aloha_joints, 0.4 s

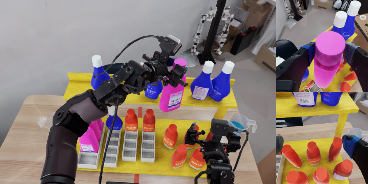R joints -23 39 14 134 37 -25 -27, 318 -248 314, 95 -10 -30, -11 -99 0, 90. L joints -95 -5 57 75 -68 18 55, 417 -128 496, 64 -66 -39, -71 -70 1, 40. Camera -79 -25 940, 65 4 -76, 5 -100 0
[-1.651, -0.090, 0.989, 1.311, -1.182, 0.316, 0.954, 0.45, -0.400, 0.687, 0.244, 2.333, 0.643, -0.442, -0.478, 1.00]

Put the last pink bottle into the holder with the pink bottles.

[-1.626, -0.330, 0.893, 1.571, -1.244, 0.321, 1.032, 0.00, -0.400, 0.687, 0.244, 2.333, 0.643, -0.442, -0.478, 1.00]
